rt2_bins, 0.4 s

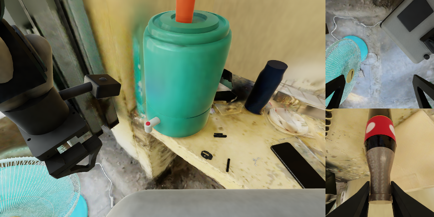R 201 -515 211, 18 -47 -86, 94 35 1, 27. L 217 215 250, 8 -1 -100, -70 -72 -5, 89. Base. Camera 64 59 500, 71 0 -71, 0 -100 0

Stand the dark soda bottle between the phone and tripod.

0 129 125 127 126 128 128 101 128 128 128 128 128 128 2 128 128 128
